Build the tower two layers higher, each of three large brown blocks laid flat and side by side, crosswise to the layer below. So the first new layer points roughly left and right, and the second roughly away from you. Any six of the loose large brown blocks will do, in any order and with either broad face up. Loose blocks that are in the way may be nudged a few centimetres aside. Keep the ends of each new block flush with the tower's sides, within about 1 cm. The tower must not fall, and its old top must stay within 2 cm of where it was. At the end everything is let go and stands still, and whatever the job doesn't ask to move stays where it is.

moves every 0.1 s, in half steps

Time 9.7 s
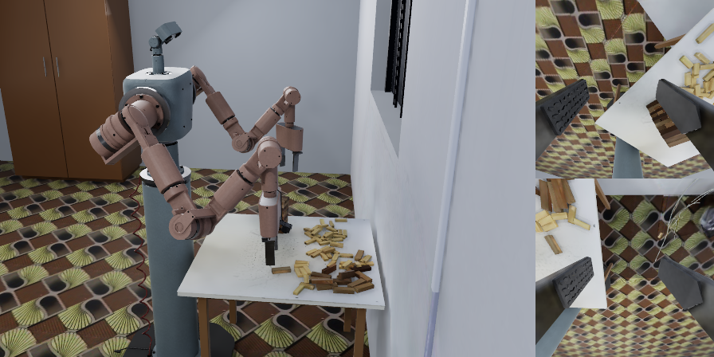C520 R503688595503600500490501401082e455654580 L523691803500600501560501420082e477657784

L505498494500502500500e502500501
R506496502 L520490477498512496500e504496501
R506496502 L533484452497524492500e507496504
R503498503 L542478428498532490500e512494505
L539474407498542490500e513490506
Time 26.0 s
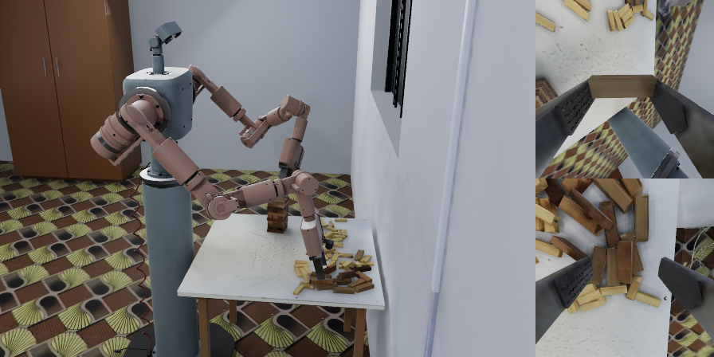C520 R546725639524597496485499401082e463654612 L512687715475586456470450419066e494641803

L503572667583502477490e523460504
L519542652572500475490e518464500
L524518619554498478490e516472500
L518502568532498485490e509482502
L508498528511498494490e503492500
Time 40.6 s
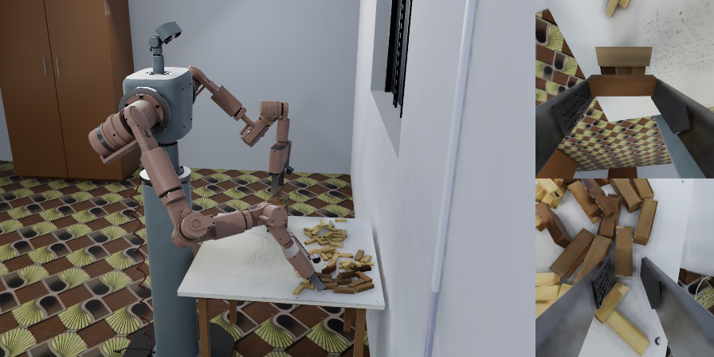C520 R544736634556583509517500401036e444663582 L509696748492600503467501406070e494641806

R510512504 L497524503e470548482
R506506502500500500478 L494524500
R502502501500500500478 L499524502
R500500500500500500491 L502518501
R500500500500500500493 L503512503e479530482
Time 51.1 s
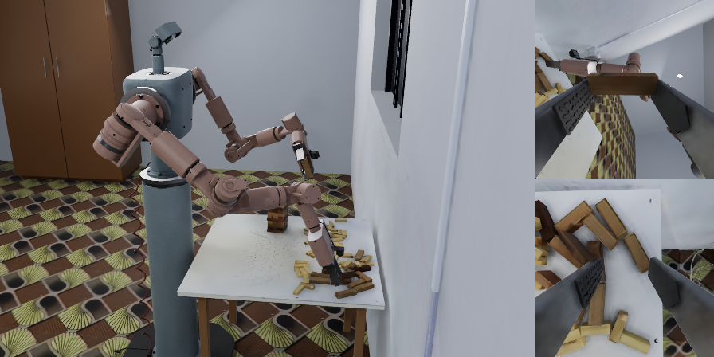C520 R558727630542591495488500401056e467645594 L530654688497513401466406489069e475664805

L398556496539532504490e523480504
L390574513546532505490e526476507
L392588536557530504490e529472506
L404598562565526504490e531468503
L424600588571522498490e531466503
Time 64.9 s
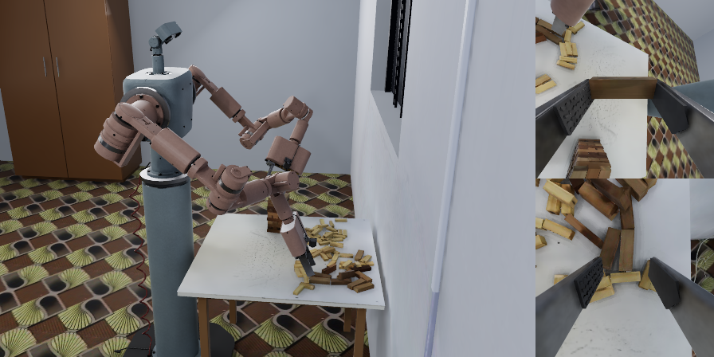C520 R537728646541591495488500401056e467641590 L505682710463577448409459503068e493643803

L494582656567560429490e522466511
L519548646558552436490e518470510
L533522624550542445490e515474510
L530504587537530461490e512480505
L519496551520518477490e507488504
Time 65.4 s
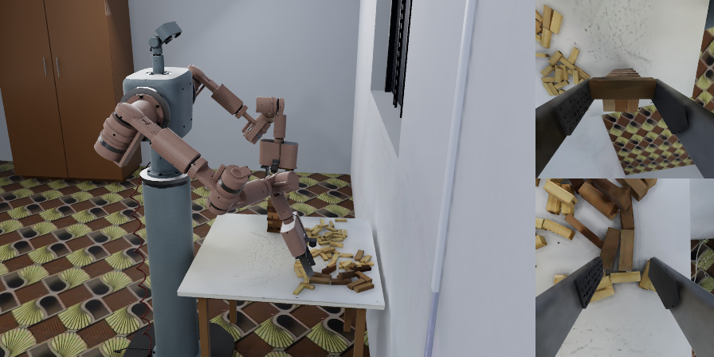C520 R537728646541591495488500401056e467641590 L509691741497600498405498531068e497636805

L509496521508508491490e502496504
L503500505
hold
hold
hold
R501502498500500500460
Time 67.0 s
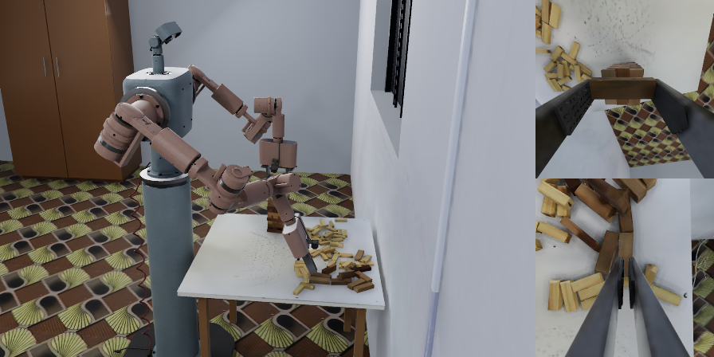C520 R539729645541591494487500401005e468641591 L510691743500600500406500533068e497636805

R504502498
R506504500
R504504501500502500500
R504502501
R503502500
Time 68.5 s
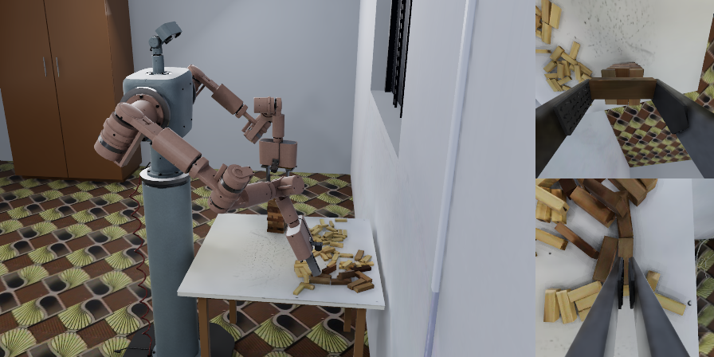C520 R542731644541591494486500401005e468642594 L510691743500600500406500533068e497636805

hold
hold
R503502500
R506502500500502500500
R506502500
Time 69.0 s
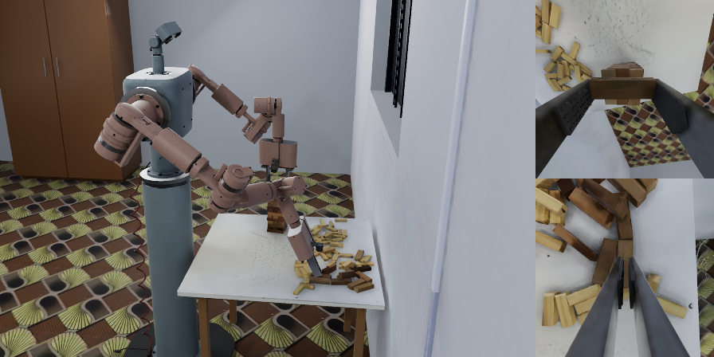C520 R543731644541591493485499401005e468642594 L510691743500600500406500533068e497636805

R503504500
R503504500
R504502501
R506502500 L500500500500500500504
R504502498 L500500500500500500490
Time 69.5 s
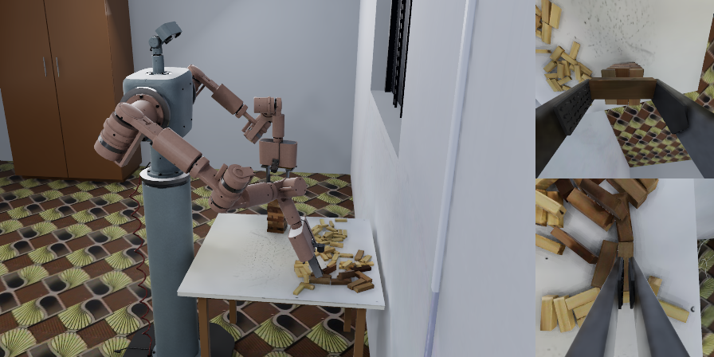C520 R544732644541591493485499401005e468642595 L510691743500600500406500533068e497636805

R503502500 L500500500500500500493
R503502500500502500500 L500500500500500500493
R503504500 L500500500500500500493
R504504501
R506502500
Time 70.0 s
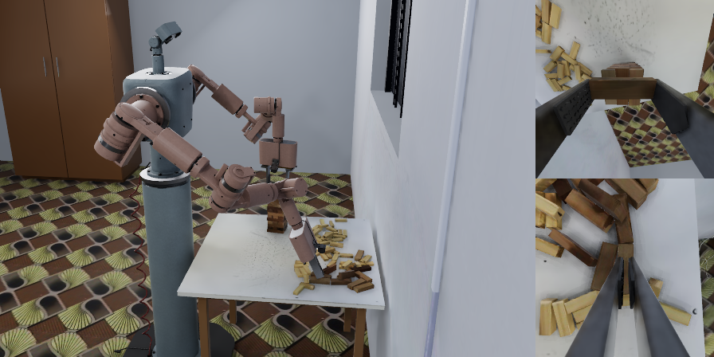C520 R545733644541591493484500401005e469642596 L510691743500600500406500533068e497636805

R504502498
R504504498
R504504501
hold
R503502500
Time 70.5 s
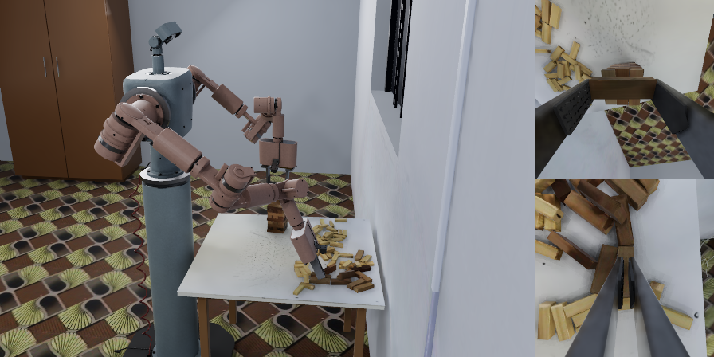C520 R546733644541591493484500401005e469642597 L510691743500600500406500533068e497636805

R504502498500502500500
R504502498
R504502501
hold
R502502501
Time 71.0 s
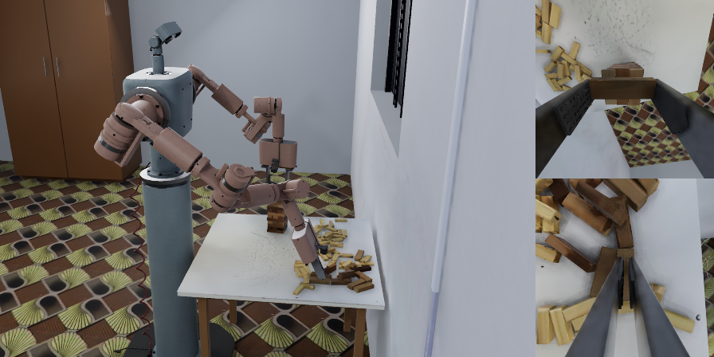C520 R547734644541591493483500401005e469642598 L510691743500600500406500533068e497636805

R500506500
R500506500
R500506500
R500506500
R500506500
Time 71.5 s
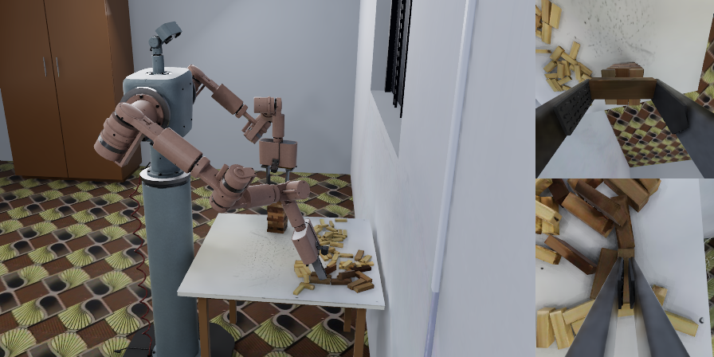C520 R548734644541591493483500402005e469643598 L510691743500600500406500533068e497636805

R500500500
R500500500
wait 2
R500502497
R498504496
R496504489
R496502486
R496502480
R493502478
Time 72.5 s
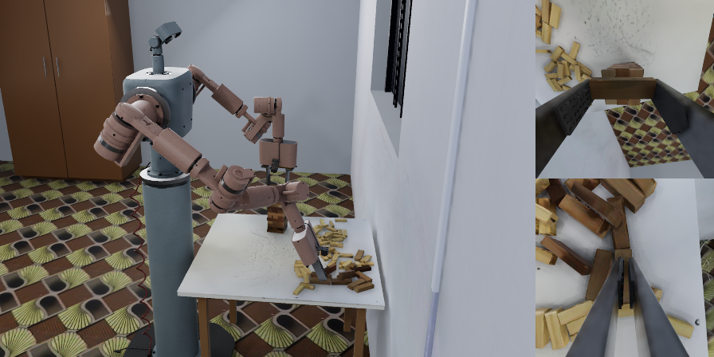C520 R547734642542590493483500401005e468643596 L510691743500600500406500533068e497636805

R493502478
R494502479
R496492489
R497484495
R496474505500500500540
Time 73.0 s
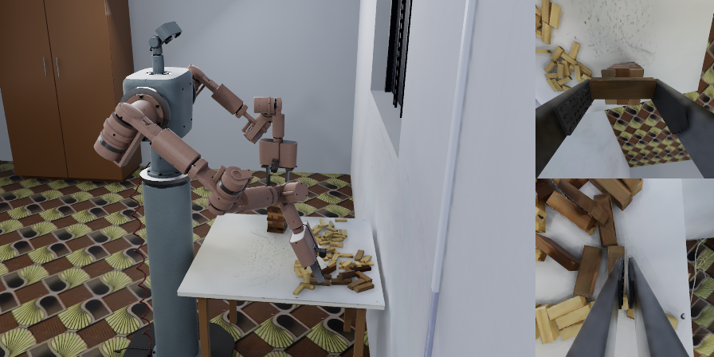C520 R545733639541591493483500401017e467642592 L510691743500600500406500533068e497636805

R493466515500500500540
R494472513500500500527
R496480510500500500512
R498492506500500500505
hold
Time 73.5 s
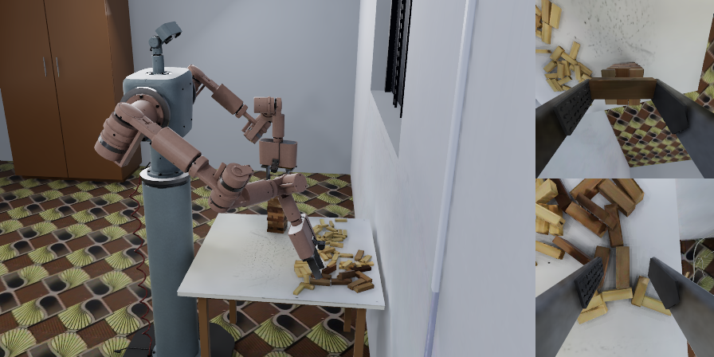C520 R544728641541591492483500402056e468640592 L510691743500600500406500533068e497636805

hold
hold
R497502500500500500475
R499504502500500500475
R497506500500500500490
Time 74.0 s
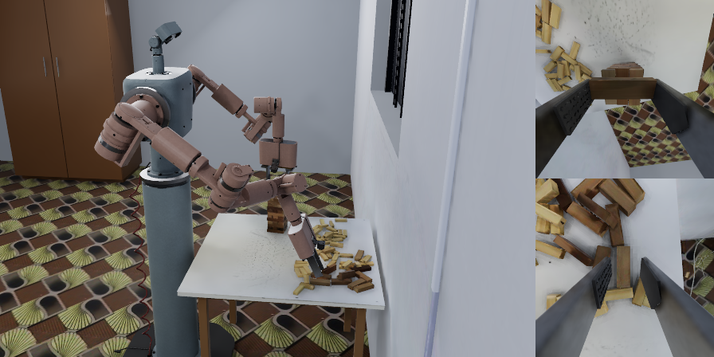C520 R544728641541591493483500402035e468640592 L510691743500600500406500533068e497636805

R496506502
R495506503
R497504503
R499502502
R499504502
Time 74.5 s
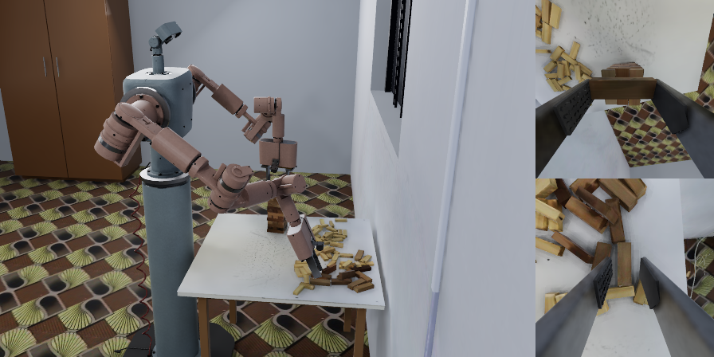C520 R543729642541591493483500402033e468641592 L510691743500600500406500533068e497636805

R496504502
R496504502
R497504503
R497504503
R497504503
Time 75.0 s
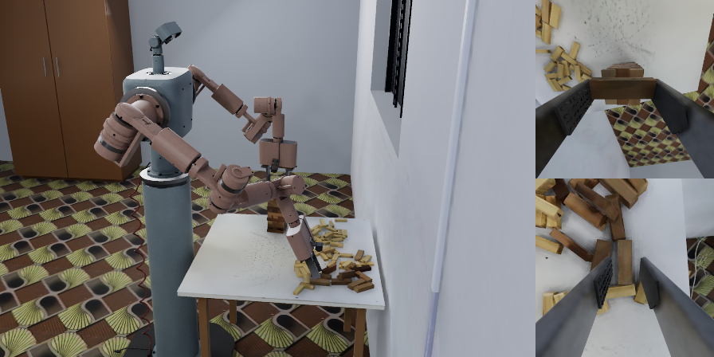C520 R542730642541591493482500402033e468641592 L510691743500600500406500533068e497636805

R497504500
R496504502498498499500
R499504502
hold
hold
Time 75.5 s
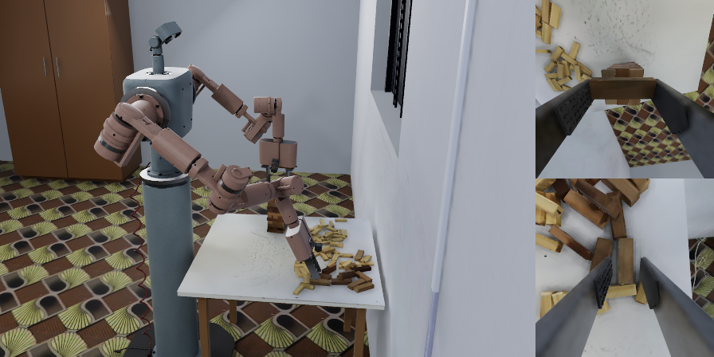C520 R542731642542591493483500401033e468642592 L510691743500600500406500533068e497636805

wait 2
R507508498 L498510499
R514518496 L497520497
R511514496 L498514499e480538480
R507514498 L498516499503500500490e473548474
R508518499 L492524493
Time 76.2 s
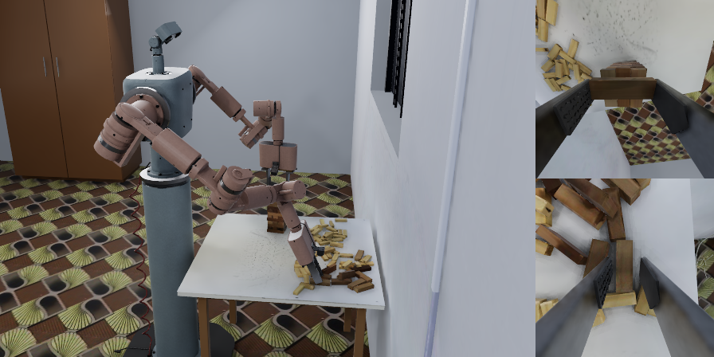C520 R544734642542591492484499401033e468643594 L510694743501600502406500533068e494642802

R507518498 L495526496
R506516500 L498526499e475538486
R503508500500500500481 L499520502e472542481
R500502500502500501481 L494514498
R500500500500500500492 L497508497
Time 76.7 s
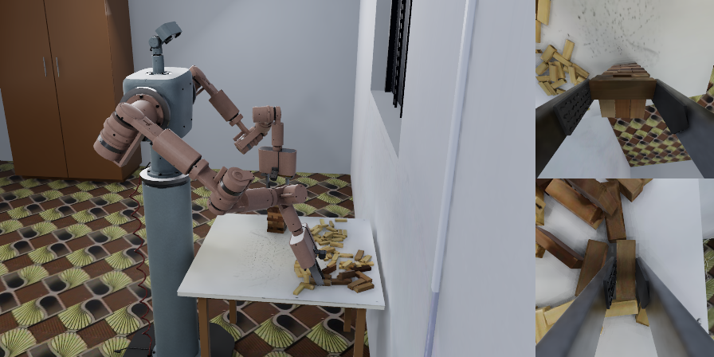C520 R545737641542591493484499401022e467644595 L510699742501600502406500534068e489649799

R500500500500500500493 L498504499
R500488500500500500493 L500502500500500500515e483522483
R501476498500500500493 L499502502500500500515e480524480
R502472501 L494502498499498502506
R502472501
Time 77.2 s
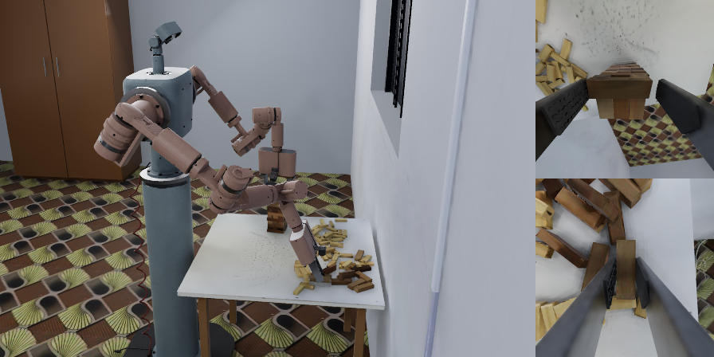C520 R545733642541591492484499401022e468642594 L509700743500600502406499533082e487651797

R500468506507502501490 L502492501
R501466508514502502490 L502484501
R498456517523504501490 L505474491493498502500e495504485
R497444524530506502490 L510466482486494507500e498500487
R498438527533508502490 L516464469477490512500
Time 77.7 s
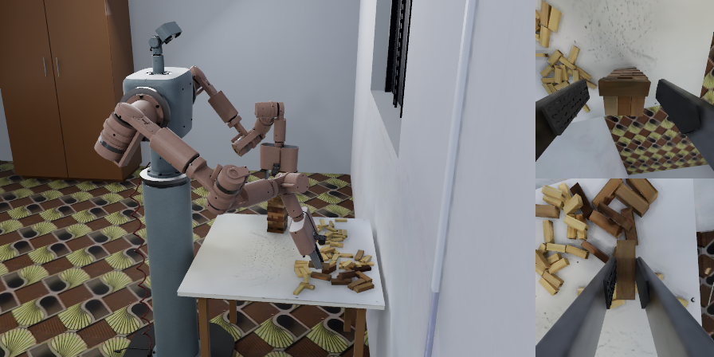C520 R544722647540591508480517404022e467639586 L510694740496600495405498531082e488650796

R499438528533508502490 L524462460470490513500
R499440528531506501490 L525462458467488514500
R498438527533506502490 L527462460468486515500
R496438529531506503490 L527464460467488517500e508488515
R496440529531508503490 L527464457467488517500e507490517
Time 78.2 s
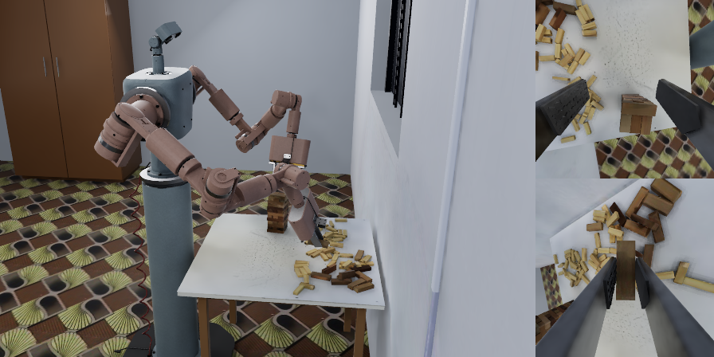C520 R544705656539586533474545414022e464638577 L517684728485592465403492522082e489648798

R497440531533506502490 L528464461468488515500
R496440529533506502490 L527464460468488515500
R496440529531506503490 L524464460468488515500
R498440530531506503490 L524466460468488515500
R497440531531508503490 L527466460467488517500
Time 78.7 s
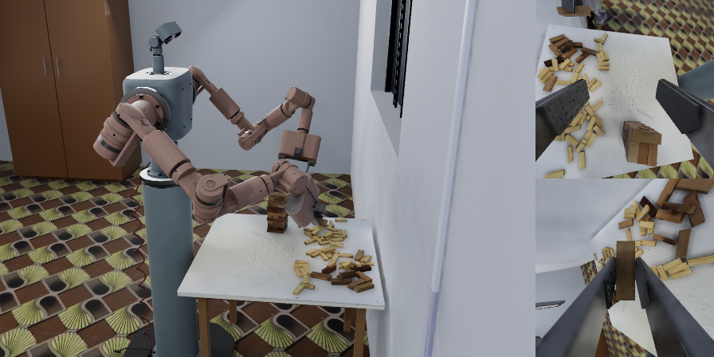C520 R543689665540574555468567433022e460640572 L524674717479575437402484514082e489647799

R495440530533508502490 L525466458467488517500e498502506
R495438530533506502490 L525466458467488517500e498504506
R496440529531506503490 L526468461468488515500
R497440531531506503490 L524466460468488515500
R497440531533506502490 L523468459468490515500
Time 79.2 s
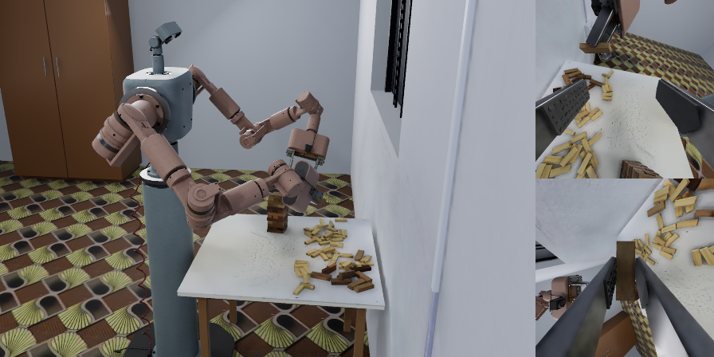C520 R542672673542555572463583458022e455644570 L531663706478549416404474510082e489648799

R495440530533506502490 L523468459468490515500
R495440530531506503490 L523468459467490517500e491510489
R495438533533506502490 L523470459467488517500e491510492
R495440533533506502490 L524472460468488515500
R495448530533506505490 L519476463467490517500
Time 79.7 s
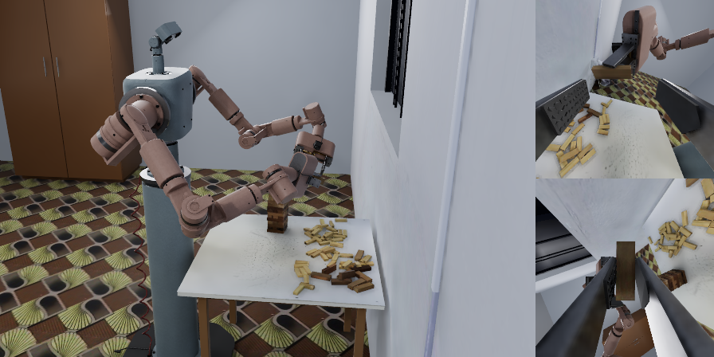C520 R542656681546533582459590486021e451651572 L539653695483519403407464509082e487650795

R496452526534506503490 L515476465467490517500
R497468516526504501490 L508486475475492513500
R496482510519504503490 L502496486481494510500e487516499
R498492506509502502490 L498502493490498505500e493512508
L494512500
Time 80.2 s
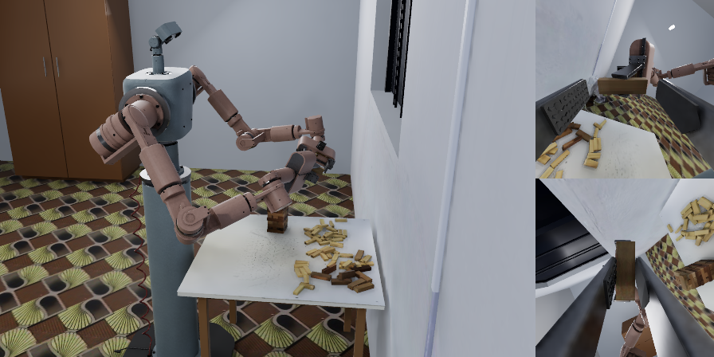C520 R541650685548519585458591504021e447657575 L541649690488500401410457511082e484652793

L494508500
L496508499
L493508499
L493508499
L497504500
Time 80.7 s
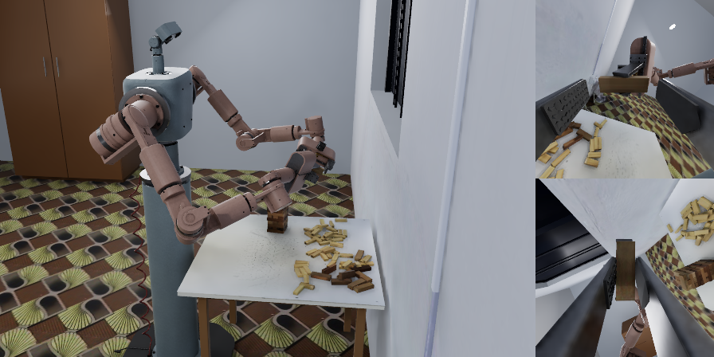C520 R541650685548519585458591504021e447657575 L541649690488500401410457510082e484652793

hold
hold
L495506488
L491508479
L492506485
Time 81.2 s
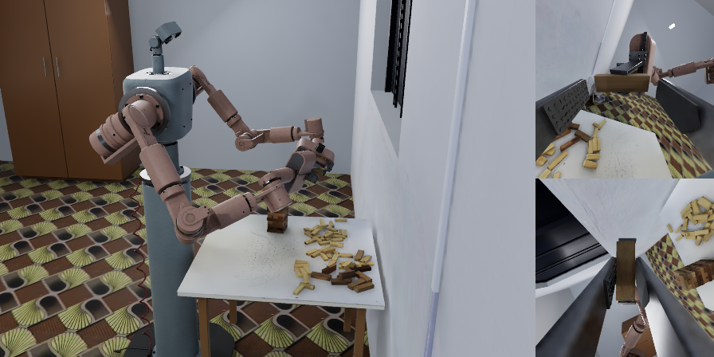C520 R541650685548519585458591504021e447657575 L540650688488500401410457511082e484653791

L495504485
L496502480e501502508
L496502483500498500500e504502514
L498504490
L498504490
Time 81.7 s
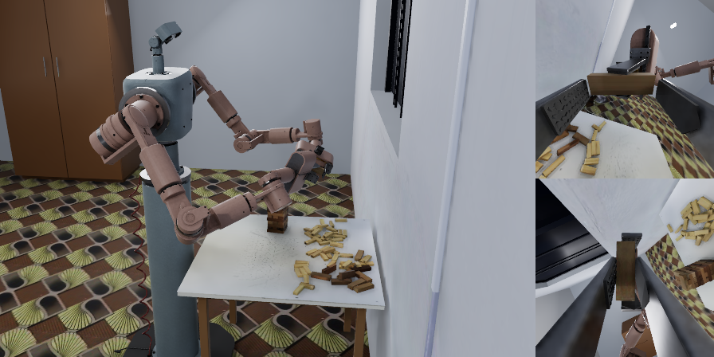C520 R541650685548519585458591504021e447657575 L539651684489500401410458510082e484653792

L500500494499500502479
L500498497499500502479
L500500500500500500491
L500498500500500500492
L500500500500500500492
hold
R500500500500500500536
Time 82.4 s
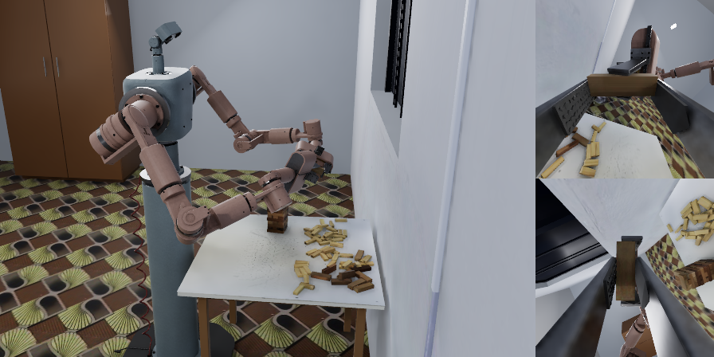C520 R541650685548519585458591504031e447657575 L539651683489500401410457510069e483653792

R500500500500500500536
R500500500500500500515
hold
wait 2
R497496495 L500496506
R495492488 L501492514
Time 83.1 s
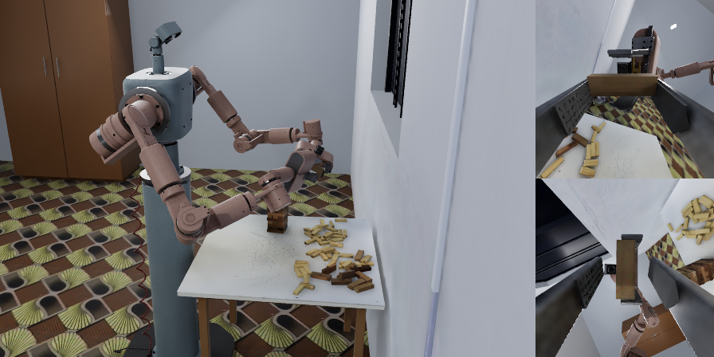C520 R540649684548519586458591504056e447657574 L539650684489500401410457510069e484653792

R490488481 L502486523e509496532
R487484475 L503484527e511496539
R488486477 L505490528
R490488481 L503490524
R494494489 L501492514
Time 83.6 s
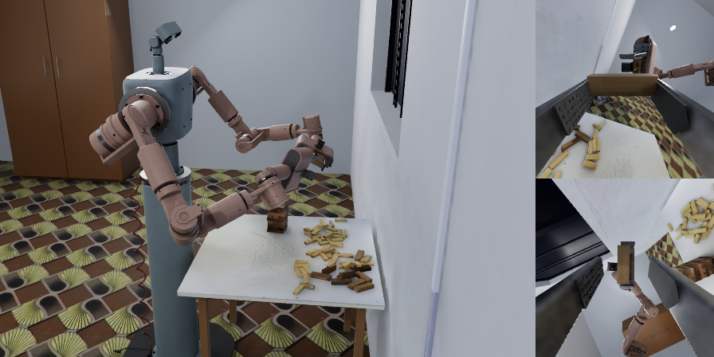C520 R538645680548519586458591504056e445655570 L540647690490500401410457509069e485653799

R498498496 L502498504
hold
hold
R502504501e500500500
R505514504495498496500e503500503
R509528508488496492500e508498507
